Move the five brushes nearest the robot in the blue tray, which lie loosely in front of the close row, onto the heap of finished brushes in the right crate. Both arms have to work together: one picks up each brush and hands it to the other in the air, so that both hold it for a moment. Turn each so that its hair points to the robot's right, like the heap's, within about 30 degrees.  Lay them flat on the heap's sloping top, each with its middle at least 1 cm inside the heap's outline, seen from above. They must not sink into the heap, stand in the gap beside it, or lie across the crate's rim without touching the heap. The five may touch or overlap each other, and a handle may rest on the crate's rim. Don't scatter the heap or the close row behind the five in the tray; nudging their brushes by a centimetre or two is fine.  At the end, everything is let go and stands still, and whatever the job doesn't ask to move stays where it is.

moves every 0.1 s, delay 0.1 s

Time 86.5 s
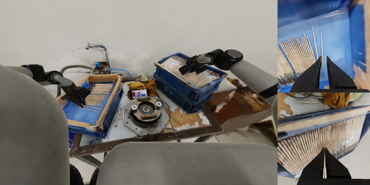C545 R580590383497588548456456578003e614555273 L422611330524595481463491407016e417518264

L496504502
L496505502499503500500
L495505503
L496505502
L498503501
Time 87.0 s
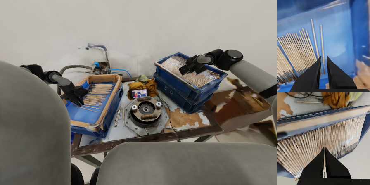C545 R580590383497588548456456578003e614555273 L418612331524595480461491408016e418520267

L499504500
L500506500
L500506500
L501503501
L502500502
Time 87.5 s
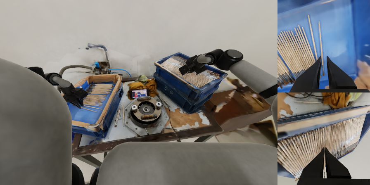C545 R580590383497588548456456578003e614555273 L417615331523595478461489409016e418522268

L502499503
L502499502
L502499502
L501499502
hold
hold
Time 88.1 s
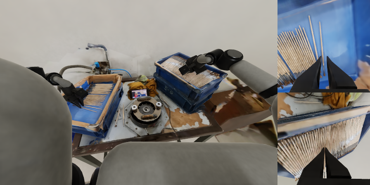C545 R580590383497588548456456578003e614555273 L418615331523595479460489409016e418522269

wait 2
R500502500 L497503501500498500500
R500503500 L495506503500495500500
R500503501 L495507503499494500500
R500503501 L497506502499495500500
R500503501 L500506501
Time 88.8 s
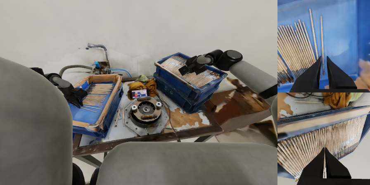C545 R579591382497588548456456578003e614555273 L415616332523595479464489407016e418523270

R500506501500501500497 L501506500
R500508500 L501507499
R500507500 L501506500
R501504501 L500504500
R501501502 L500503500
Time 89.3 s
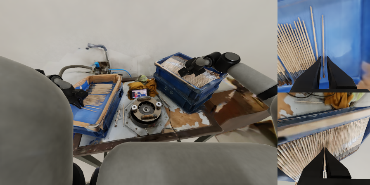C545 R579593382498588547455457578003e614556273 L416618332524595479465489407016e418524270

R501500502
R501500501
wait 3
L500503500
L500503500
L500502499
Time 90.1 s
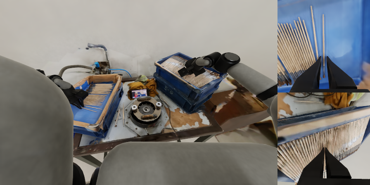C545 R579593382498588548456456578003e614556273 L416619332525595480466489407016e418525270

L500502499
L500502499
L500502499
L500502499
L500502499
L500502499
L500502499500500500485
L500502499500500500485
L499502497
L499502497
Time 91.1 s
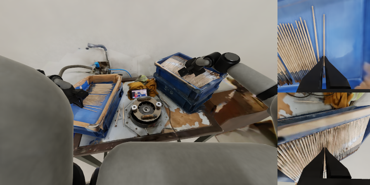C545 R580593383498588548456456578003e614556273 L416619333525595481466490406004e418525270

L499502498
L499501498
L500501498
L500501498
L499501499
L498501499
hold
L500502498
L500502498
hold
R500500500500500500518 L499494499
R500500500500500500518 L498487500
R500500500500500500514 L498477502
L498471504
R500491498 L498463507502501500497
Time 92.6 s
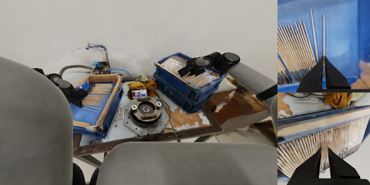C545 R580593383498588548456456578019e614556273 L416615332524595479465488407004e418523270

R500481496 L498461506
R496472491500498500500 L503457508503507499497
R495467488500496500500 L506454510505511498497
R484474484500491501500 L517458512506513497497
R476484481499487501500 L523465511505514498497
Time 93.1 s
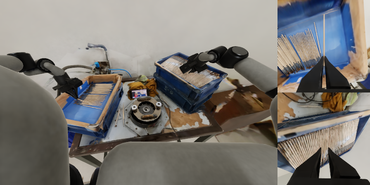C545 R577584379494588548454455576019e616552272 L417598335523595479456491411004e418517267

R478493484499488501500 L520476508504511499497
R478495485499488502500 L524483509504510498497
R472498482499485503500 L532487510504512498497
R474500484500487502500 L531490509504512499497
R475499484500488502500 L532492509504512499497
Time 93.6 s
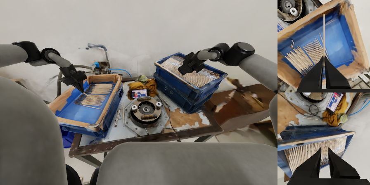C545 R564581371480588544440454565019e617550270 L428591338522595479440496420004e419515267

R471499481500485503500 L532495509505512498497
R474499483500486502500 L529496508504511498497
R475501484499487502500 L531497508504512498497
R469499481499485503500 L533496509505513499497
R471500482499487503500 L531495508504511499497
